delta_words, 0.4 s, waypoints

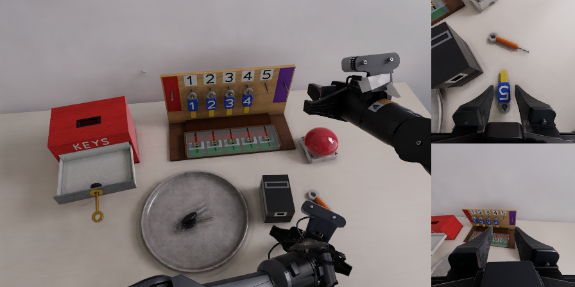R 210 387 434, -30 38 88, 95 12 28, 44. L 206 667 230, 25 86 44, 87 0 -50, 44. Camera 698, 0 79 61, 100 0 0

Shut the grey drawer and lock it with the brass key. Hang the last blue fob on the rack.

R left 18 down 25 near 12 tipnear 2 ccw 5 tipright 6 open 1 L left 58 up 62 away 21 tipnear 4 cw 1 tipright 16 open 1
